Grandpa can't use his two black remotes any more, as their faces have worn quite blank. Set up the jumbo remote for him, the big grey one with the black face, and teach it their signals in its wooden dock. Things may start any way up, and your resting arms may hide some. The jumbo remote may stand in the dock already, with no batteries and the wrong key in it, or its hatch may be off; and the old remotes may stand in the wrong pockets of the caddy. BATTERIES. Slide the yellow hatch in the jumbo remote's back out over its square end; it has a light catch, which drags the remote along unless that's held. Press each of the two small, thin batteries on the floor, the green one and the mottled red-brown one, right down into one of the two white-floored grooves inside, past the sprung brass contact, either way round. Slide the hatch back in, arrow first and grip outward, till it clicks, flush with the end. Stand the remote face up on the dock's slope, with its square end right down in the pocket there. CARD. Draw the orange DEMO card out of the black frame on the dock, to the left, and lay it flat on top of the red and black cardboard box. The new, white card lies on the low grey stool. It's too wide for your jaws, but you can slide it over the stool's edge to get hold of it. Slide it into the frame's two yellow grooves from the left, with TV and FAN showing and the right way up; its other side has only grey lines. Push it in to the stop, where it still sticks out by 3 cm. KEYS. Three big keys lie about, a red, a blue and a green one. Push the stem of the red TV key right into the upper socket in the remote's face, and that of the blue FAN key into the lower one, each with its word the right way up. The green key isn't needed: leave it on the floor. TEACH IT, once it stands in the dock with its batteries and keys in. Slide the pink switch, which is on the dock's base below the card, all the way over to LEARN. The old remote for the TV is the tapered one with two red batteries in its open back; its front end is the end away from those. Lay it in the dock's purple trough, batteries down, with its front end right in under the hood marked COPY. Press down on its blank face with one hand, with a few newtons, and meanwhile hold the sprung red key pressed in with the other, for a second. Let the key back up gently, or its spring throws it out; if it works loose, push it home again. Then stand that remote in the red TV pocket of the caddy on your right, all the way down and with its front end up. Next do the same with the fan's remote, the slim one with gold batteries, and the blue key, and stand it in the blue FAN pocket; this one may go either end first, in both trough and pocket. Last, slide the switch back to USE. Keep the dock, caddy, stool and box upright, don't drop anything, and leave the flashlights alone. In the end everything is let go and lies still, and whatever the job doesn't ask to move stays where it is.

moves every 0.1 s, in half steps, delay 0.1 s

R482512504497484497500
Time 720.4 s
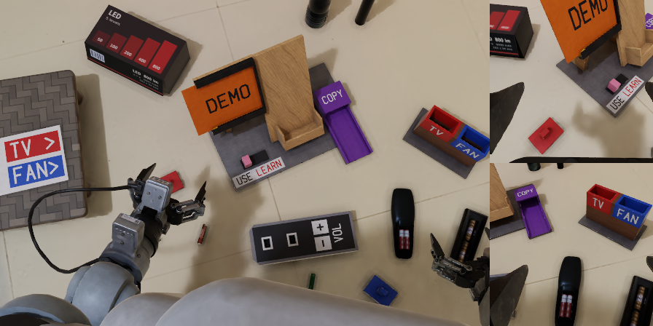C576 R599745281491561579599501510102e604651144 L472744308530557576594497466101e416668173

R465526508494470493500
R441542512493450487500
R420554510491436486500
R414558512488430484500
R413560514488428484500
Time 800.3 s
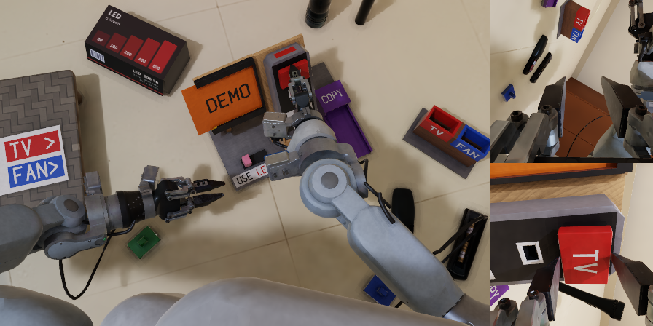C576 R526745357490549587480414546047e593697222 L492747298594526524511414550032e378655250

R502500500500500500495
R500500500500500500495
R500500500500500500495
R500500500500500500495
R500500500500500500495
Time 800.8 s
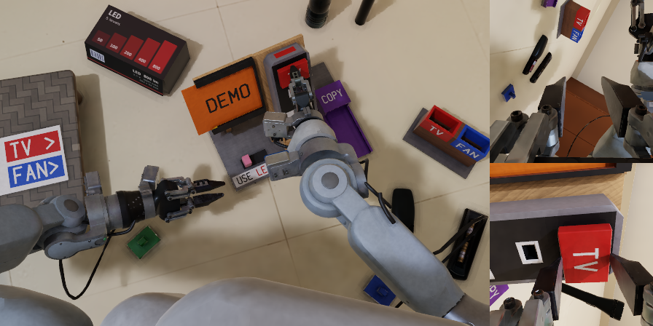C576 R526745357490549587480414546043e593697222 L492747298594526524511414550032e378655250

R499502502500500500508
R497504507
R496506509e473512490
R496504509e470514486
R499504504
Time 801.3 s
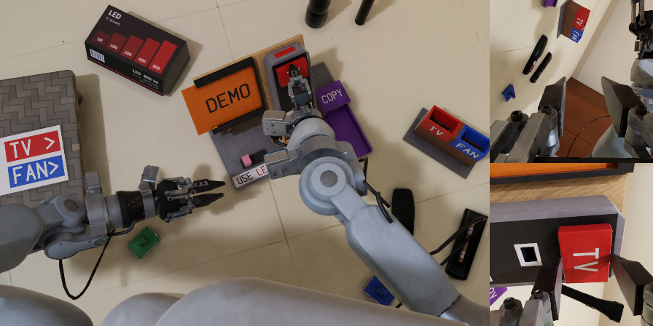C576 R526746358490548587479414546044e591698222 L492747298594526524511414550032e378655250

hold
hold
hold
R500502500500500500514 L525506509508508500500
R500502500500500500511 L547514518517518502500
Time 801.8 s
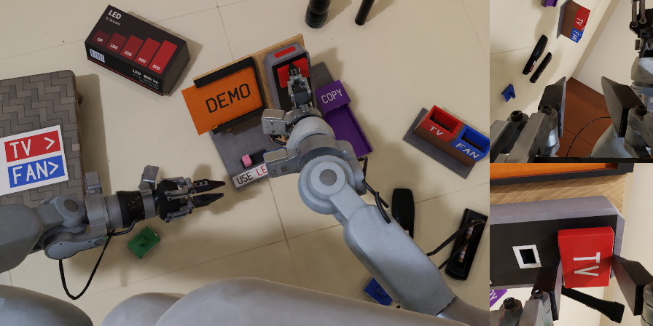C576 R526746358490549587480414546045e589699221 L493748298594526523512413549032e379657251

R500500498500500500507 L580526518528534504500
Re483508488 L596538515535546508500
R508486482e492506467 L605542510541552509500
R518476463 L604542505545554508500
R539466439500506508500 L597540492548552503500e586542587
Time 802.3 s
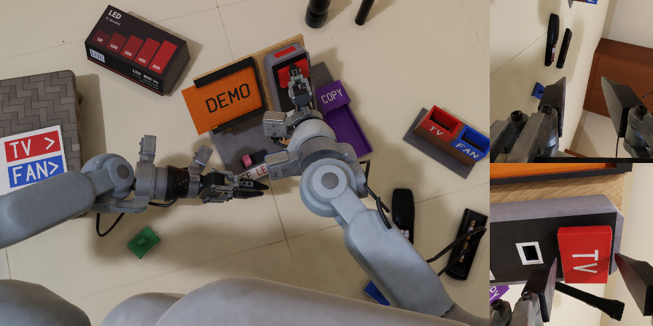C576 R527745356490549587480414546054e589699216 L515756299595529493530405512032e393672261

R555460426497514515500 L590540481549552501500e586528587
R575464415495524530500e506488377 L581542467551554500500
R584464413494530545500e486486360 L580536465552552496500
R599478407491536549500 L572536458554550494500
R602480410491536547500 L569536453554548494500
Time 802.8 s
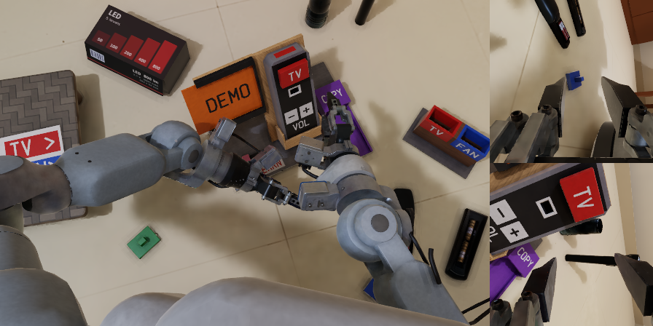C576 R543737336493551586513415552054e592695191 L537767291585539465520414453032e414680279

R602488410491536547500 L567532445553548492500
R602492408492536547500e456452373 L566528441553550490500
R603502406492536547500e445448379 L563530436553550488500
R605506406491538547500 L560530433553550488500
R608514407490536545500 L555532426553550488500
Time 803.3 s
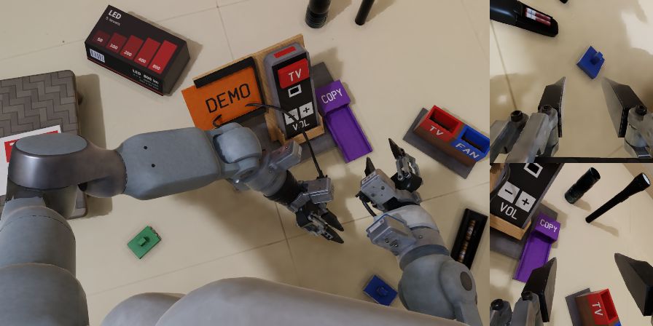C576 R566735313494556583565439545054e584684161 L554775277570553453482448416032e432682288

R602518408492534545500 L556528421552550486500
R603528406490536545500 L552524424548548487500
R601534407490536545500 L549522429546546487500e560508500
R593536413492532543500 L538518450537534489500e544510496
R584536419491528541500e489470472 L530510462523522493500
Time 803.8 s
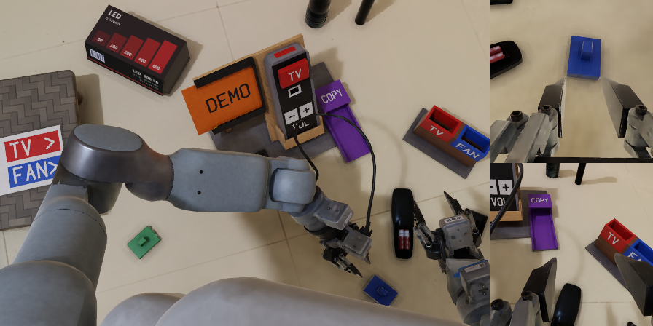C576 R588740292493559581595480523054e573673145 L567783260556568454442492419032e448682291

R562528438492520529500e504476481 L511508479512510497500
R543520455494514518500 L506500492
R519510477498506509500
R512506489
R505500497
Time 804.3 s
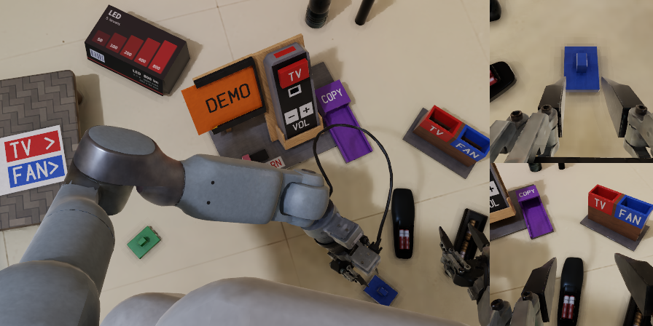C576 R599745281491560579599502510054e571669142 L569784257555570455437500423032e451683291

R505500497
R503500497
hold
hold
hold
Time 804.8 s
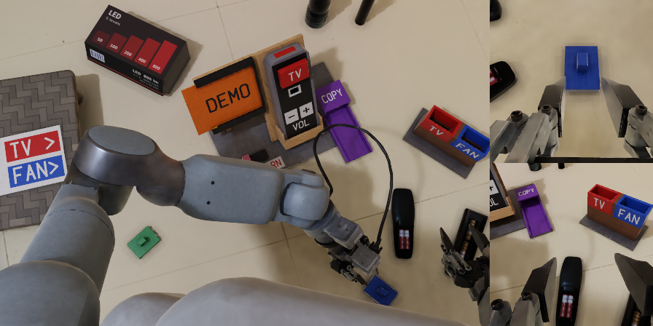C576 R599745281491560579599501510054e571669142 L569784257555571455437500422032e452683291

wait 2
L510514489
L520528479
L524534472
L522534479
L519530485
L517528486
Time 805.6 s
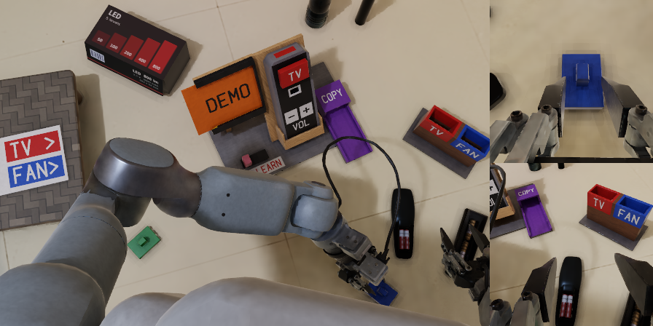C576 R599745281491560579599501510054e571669141 L574790252555570455437500423032e458686287

L512520489e515518476
L507512494e505514478
L503504497498500500468
L504502499500500500468
L502500500500500500480
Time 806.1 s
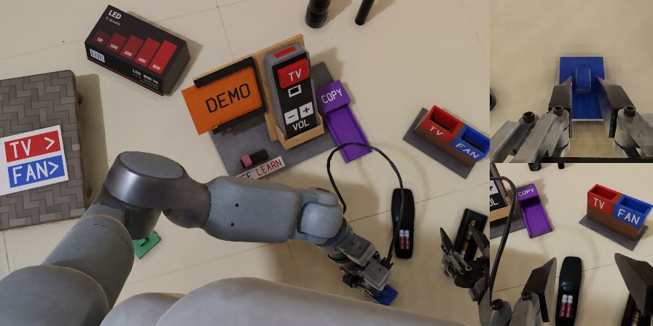C576 R599745281491560579599501510054e571669141 L576794250555571455436500423016e461689283

L502500500500500500490
L502500500500500500490
L502500500500500500490
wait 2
R489480486504494491500 L499474496
R476460475510488481500 L496446493500502498490
R459432466520478464506 L486428491516518488490
R453412464530470452506e490406447 L473428490535530482490
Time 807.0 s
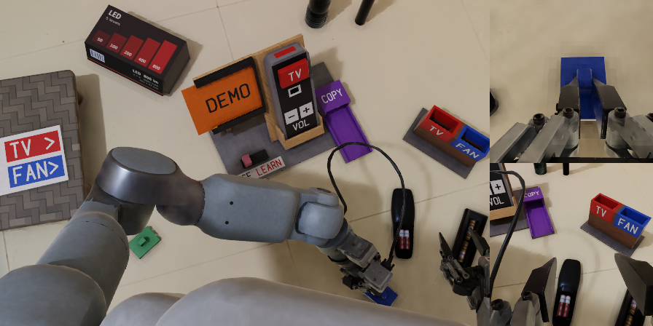C576 R596739278492556582598489517055e569664137 L575788249554571456435503424011e457687285

R447410465535464449508e498408455 L459444485546538475490e440470533
R443418468537460446505 L456454477551544472490e442472526
R432440475538454450507 L453462484553544471490
R427458478539448454505e522490499 L455460492553544471490
R447474494541450456507e565512514 L454466507553544473490
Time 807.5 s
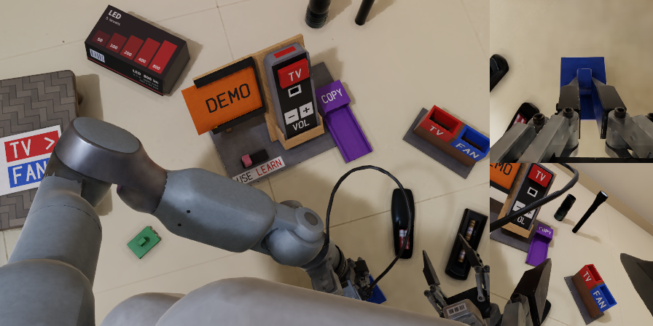C576 R580718271479530593568436536065e569649130 L565777249558576471420547463011e444679294

R458484506543452457505 L456466512555544473490
R464496521544450461507 L456466523555544473490
R456506523542442461505e678516584 L454468525554544475490e463452527
R452530532535438463507e662534612 L458470539554542475490e465452525
R450548540529434465505 L461470542553542473490
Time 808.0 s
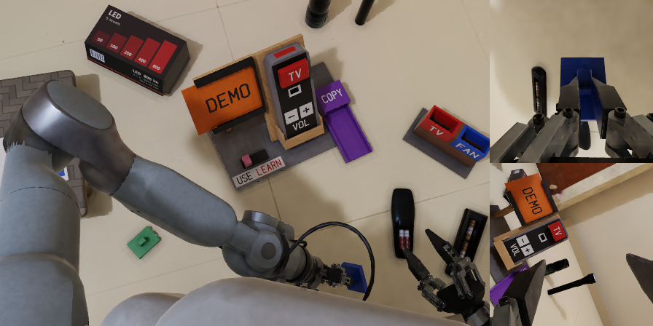C576 R567715273442510581519405525074e601652144 L555769256568571485433570527011e436667303

R455570554520432464505 L463470552556542475490
R462588566514434464500e622536695 L462472558556542477490
R470596566506438464500e604516710 L464470568556542475490
R478600563500442465500 L465472578556542475490e471448515
R487578550500456473500 L466476590556540477490e472452511
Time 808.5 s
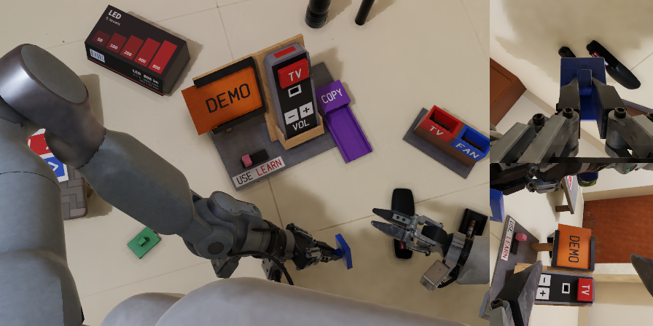C576 R555736284411524539479403512079e629661184 L547760269581558489473553580011e430653309

R495558540499468480500e525492634 L469476596556540475490
R502528524500486490500 L472474591556540475490
R502508508 L472476591552536478490
L481480566539528483490e469492491
Re511478522 L485486551528520487490e463506484
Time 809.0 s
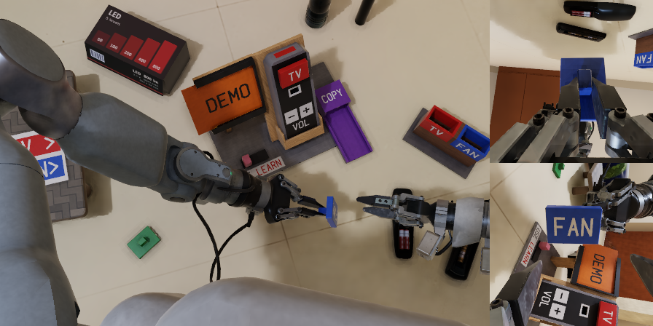C576 R554745290409535522466406507079e634660208 L541752289588544482515510598011e426644312

Re511478522 L494492526513508493490
R504502499 L499498513
hold
hold
hold
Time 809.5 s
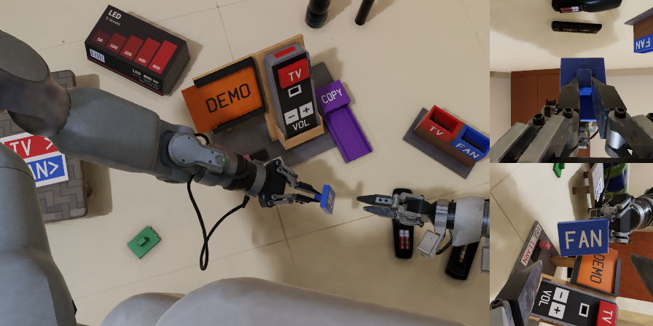C576 R554745291409535522466406507079e635658210 L540751293589542480522500598012e422644310

hold
R504498501
hold
hold
hold
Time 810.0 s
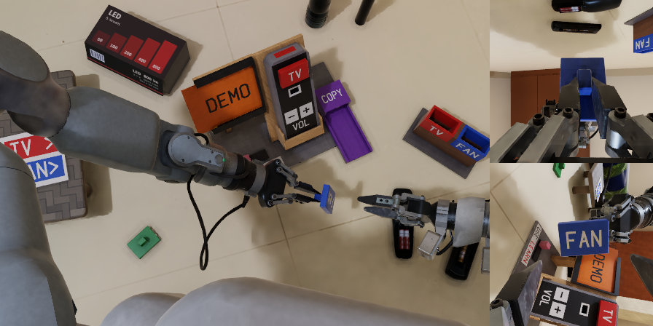C576 R554745291409535522466406507079e636658210 L540751294589542480522500598012e422644310

hold
R474504502502504500500
R451510503504506499500
R438514500504506499500
R444516507504508499500e494510508
R455512509e496508517
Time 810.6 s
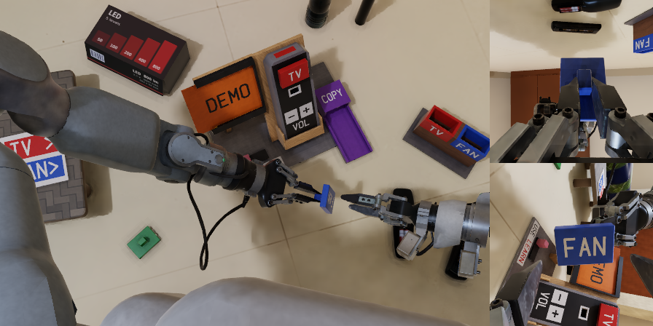C576 R546748293411535528465407506079e634660209 L539751294589542480522500598012e422644310

R462514503
R477508505
R486506503
R497504503500500498460
R499502502500500500460e502494510
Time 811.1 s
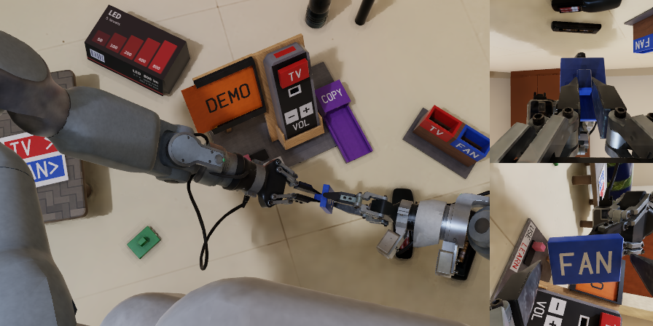C576 R540750294411535529465407506074e633662212 L539751294589542480522500598012e422644310

R498500500500500500460e504494509
R500500498500500500460
R500500500500500500460
R500500500500500500460
hold
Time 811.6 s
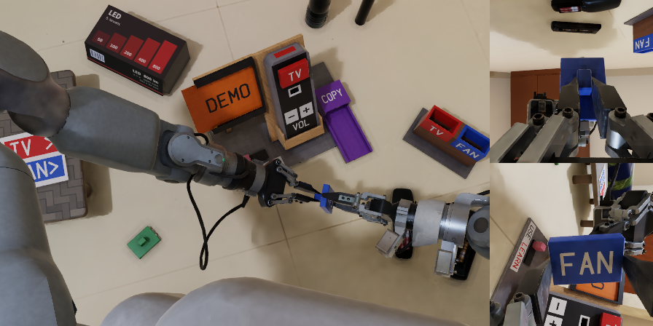C576 R539750294411535529465407506061e634661213 L539751294589542480522500598012e422644310

hold
hold
hold
L500500500500500500515
L500500500500500500515
L500500500500500500513
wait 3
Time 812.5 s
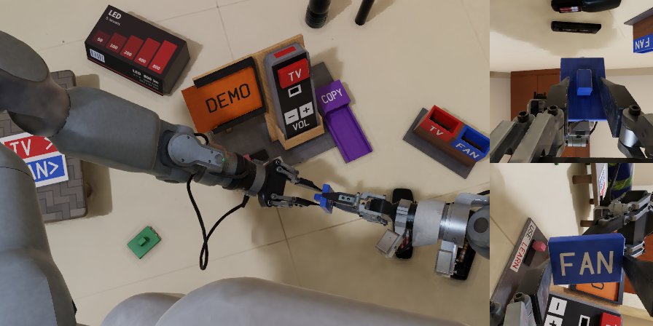C576 R539750294411535529465407506061e634661213 L539751294589542480522500598026e421644309

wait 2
L479490507
L456482514500498502500
R496502511489510507490 L428468519e418472466
R493502522481520515490 L415456516e400468451
R488504536469532524490e490518509 L403444516
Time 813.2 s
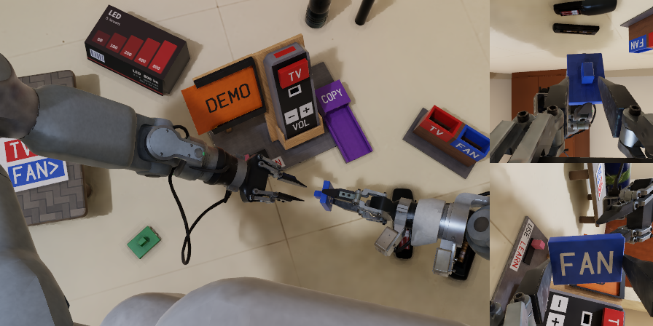C576 R539750296411533532469406512061e633662213 L528747296588543481521500598026e411639305

R487504550458542530490e487520507 L397436510500498498500
R484504555454546533490 L400438505e404454424
R483500559453548536490 L405444498500502498500e410464414
R483500559453548536490 L436456499
R481498560455548535490 L459470501
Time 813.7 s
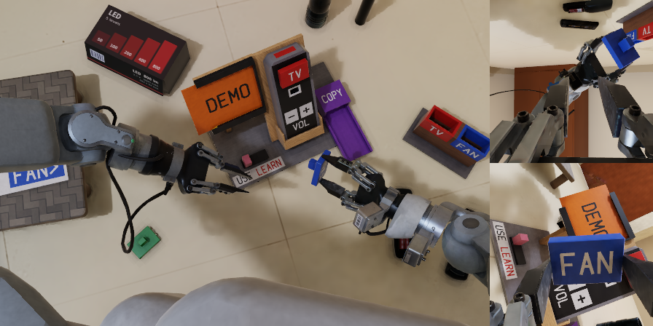C576 R536750312422526557511417554061e629668213 L503733297588542481521501598026e388629289

R481496560455548535490 L484482500
R479494560453548536490 L494494499
R482492564453548536490 Le493508487
R480492564455548537490 Le491510486
R482496566455550537490
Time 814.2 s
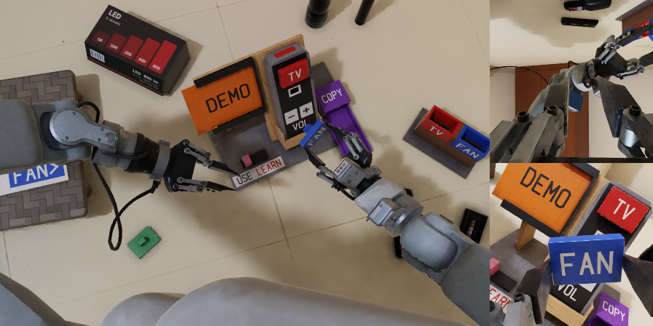C576 R534750329445534576563457565061e624675213 L499730297589542481521501598026e384627284

R484500563455550535490
R487504558462540529490
R486508557471532523490e444548515
R491514547482520512490e450540516
R488514538493510506490 Le493510487
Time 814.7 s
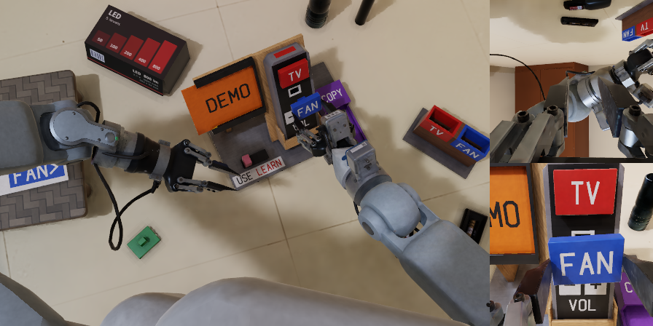C576 R531752345463550578590497544061e613685216 L499730297589542481521501598026e384628283

R498514519 Le493510487
R502504510
R505500503
hold
hold
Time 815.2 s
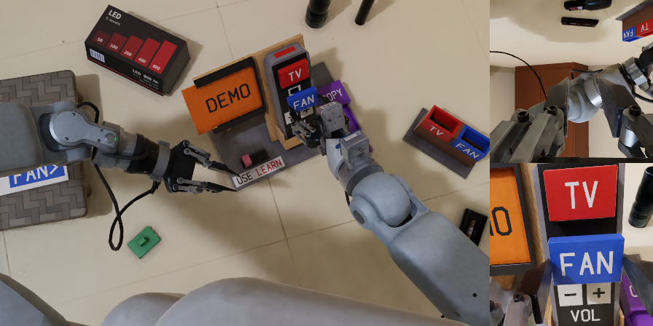C576 R530755348465551578591500541061e609688218 L499730297589542481521501598026e383629282

hold
hold
hold
hold
R497498503493498497508
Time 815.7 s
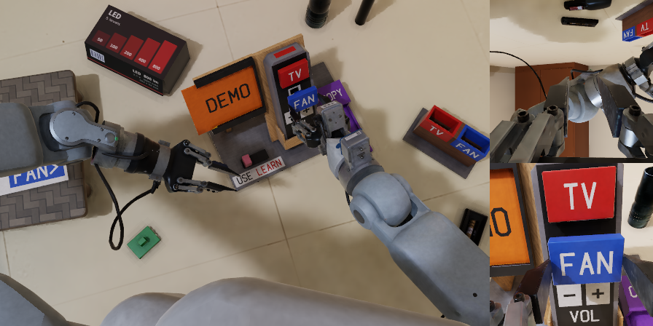C576 R531754348465551578591500541061e609688218 L499730297589542481521501598026e383629281

R496496507489498496500
R494492510491498496500
R495500503488498494500
R496502501493500497500
R497496505
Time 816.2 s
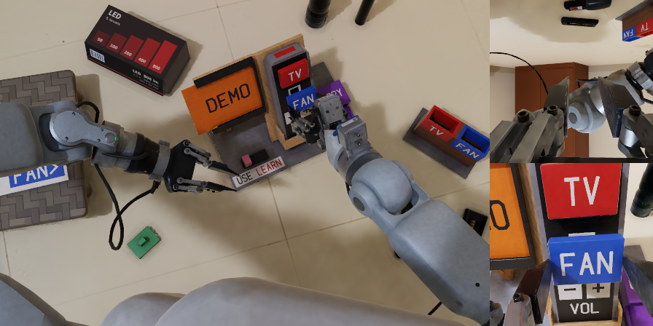C576 R530755348466560572591500542062e609688221 L499730297589542481521501598026e383629281

R495502505
R494506510
R494506512
R494508510
R494508510
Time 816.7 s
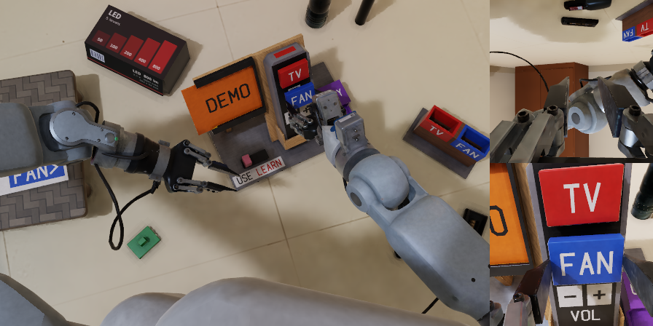C576 R529756350466560573591500542062e608689223 L499730297589542481521501598026e383629281

R494508512
R494508512
R494508512
R496504507
R499502502
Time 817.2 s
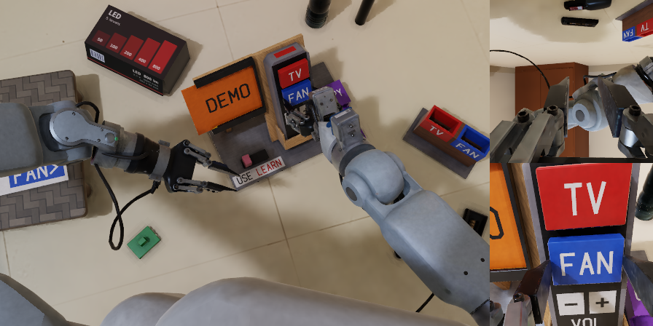C576 R528758353466560573591500542062e606690225 L499730297589542481521501598026e383629281

R499500502
hold
R499500502500498500514 L484512520496494499500
R498500500500498500511 L466522539492486500500
R500500500500500498507 L441534565483474496500
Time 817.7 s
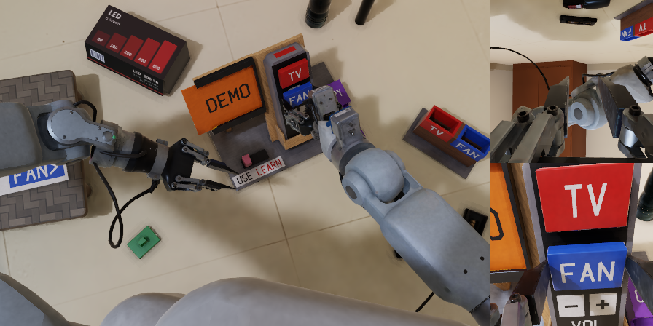C576 R528758353466560572590500543068e606689225 L498731299590541482518503598026e383630281

L428532580475466491500
R506488480 L414544590473464492500e499540486
R516476461 L415540594473462490500e500550482
R522474454 L415538600473458488500
R518474455 L416538598473460488500
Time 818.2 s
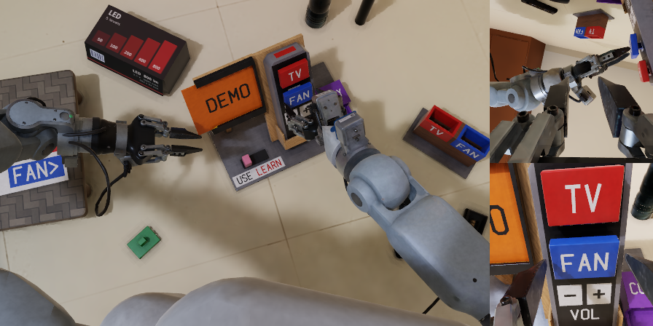C576 R530755349466560572590500543072e609688222 L480737321596529503489527596026e383638279

R508484473 L420536590473464490500
R504496489 L425532585473466492500e509546488
L445522562482474494500e504536483
R504502499 L461514546488480494500
R504502499 L483508523493492497500
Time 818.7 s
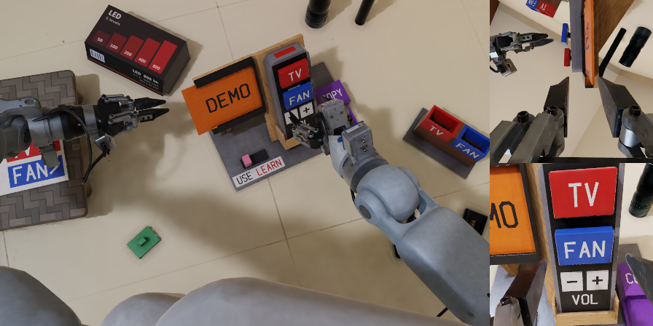C576 R531752344466560572590500543072e612686218 L464743341594523526466549580026e385647278

R504502499 L494504508
R504502499
hold
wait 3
L522504507
L542510513501502498500
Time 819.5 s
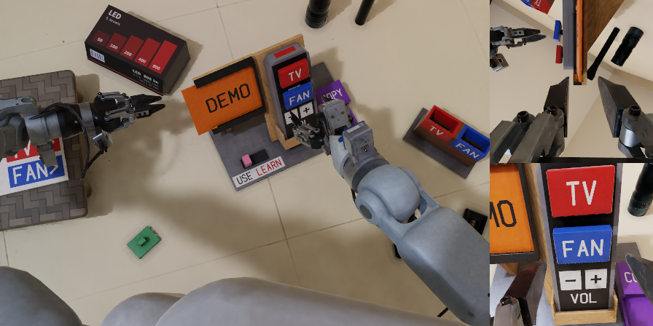C576 R532752344466560572590500543072e612686218 L463744342593523527465551579026e386649278

L555510514
L549512515
L541512517
L541510515
L525508511e505516497
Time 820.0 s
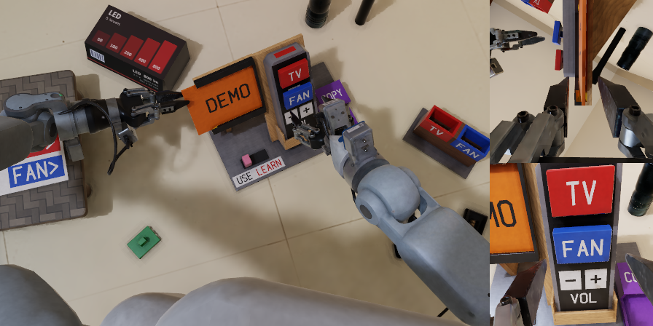C576 R532752344466560572590500543072e612686218 L475747346594521526466551579026e391653281

L514504505e500512490
L503502505500498502495
L503502503500500502495
L502500501500500500495
L502500501500500500495
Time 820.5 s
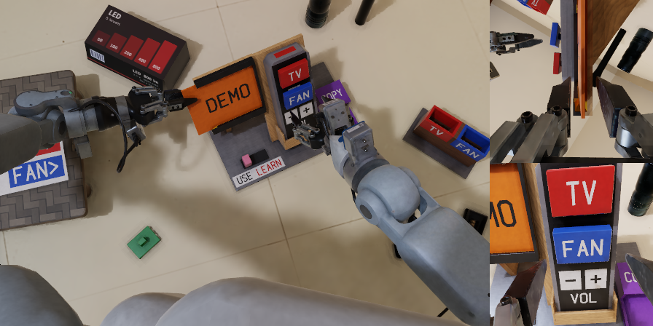C576 R532752344466560572590500543072e612686218 L478748347594522526466550580022e392655281

L500500500500500500495
L500500500500500500495
L500500500500500500495
L500500500500500500495
L500500500500500500495
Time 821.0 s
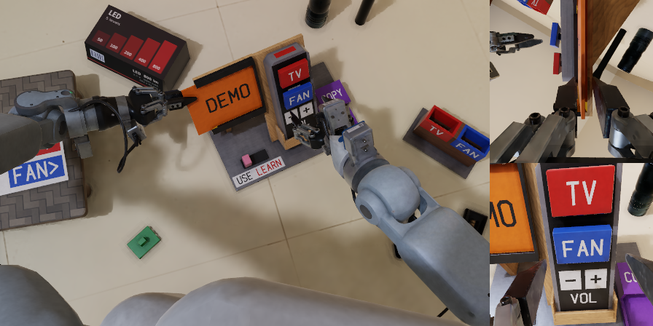C576 R532752344466560572590500543072e612686218 L478748347594522526466550580014e392655281

L500500500500500500495
L500500500500500500495
L500500500500500500495
L500500500500500500495
hold
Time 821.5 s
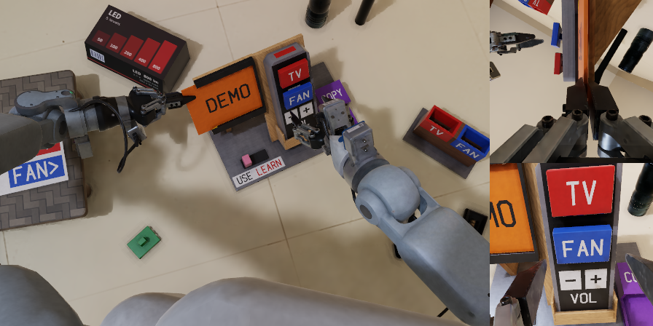C576 R532752344466560572590500543072e612686218 L478748347594522526467550580003e392655281

hold
L483502496
L467504489500498502508
L451502483
L448504479
L450504479
L452504478
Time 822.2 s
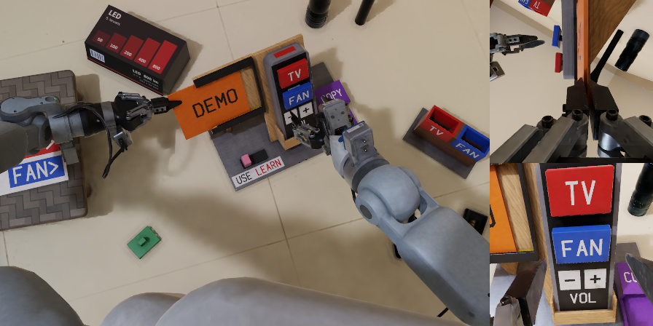C576 R532752344466560572590500543072e612686218 L470748343594522526466550580003e389653278

L452502480e483502473
L452500480e485504473
L459498483
L466500485
L482500492
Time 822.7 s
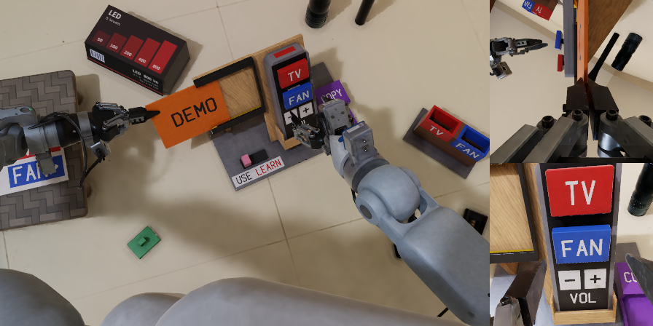C576 R532752344466560572590500543072e612686218 L460748339594523526466550580003e386653274

L491500496
hold
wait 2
L475500489500500498490
L453502482
L444500470
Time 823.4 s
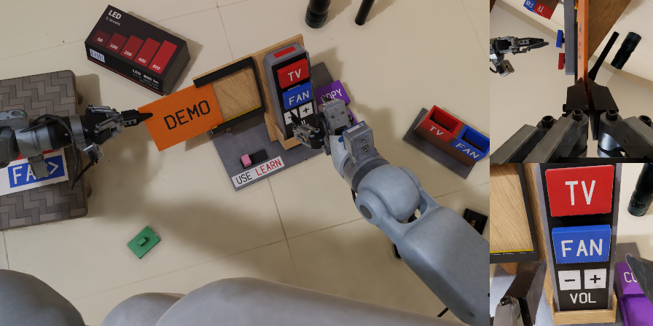C576 R532752344466560572590500543072e612686218 L455748337594522526466550580003e384652272

L449490465498500500498
L458474485483480498498
L465460508468460495498e451430450
L475450514458448495498e448408442
L480444521454442494498
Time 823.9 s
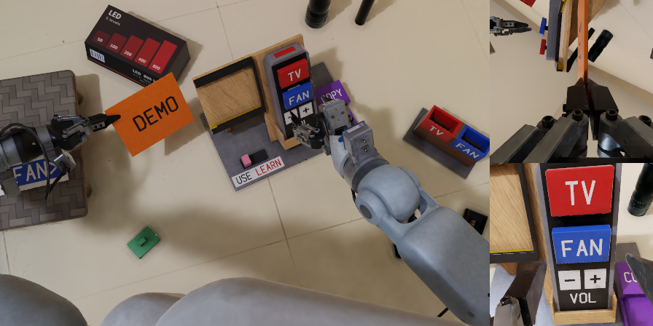C576 R532752344466560572590500543072e612686218 L440743337586528543450561561003e377641264

L489440521453442492498
L490442521453444492498
L492442527455444492498
L491442533457442492498
L492454535457442492498
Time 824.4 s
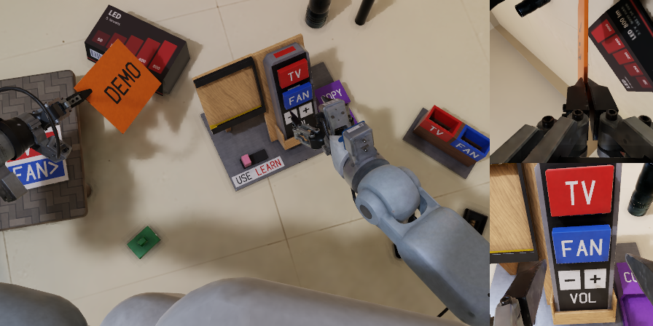C576 R532752344466560572590500543072e612686218 L429732345553552568434575494003e370617253

L493464539457442492498
L493496539458440489498
L491524539462436488498
L510568553501446479498
L530590575544454475498
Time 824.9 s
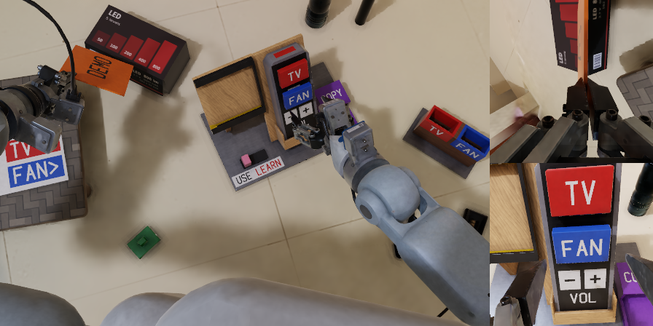C576 R532752344466560572590500543072e612686218 L423733357519572567465569437003e371619252

L528634541555462481498
L532634532565470487498
L534624521567474488498e618748493
L532616513565474489498e660748463
L507588503547478491498
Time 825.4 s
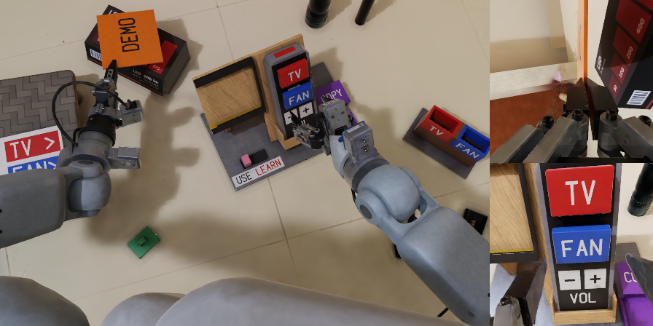C576 R532752344466560572590500543072e612686218 L436757370504520598496598480003e389665264

L495554505532486497498
L488520509516492500498
L493508504
L493494506
L503494503
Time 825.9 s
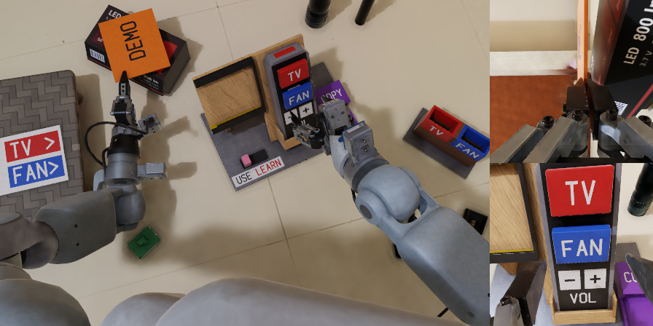C576 R532752344466560572590500543072e612686218 L436768370496501600500600499003e411688260

L503494503
L503494503
L502496501
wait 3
L503512497
L503526493
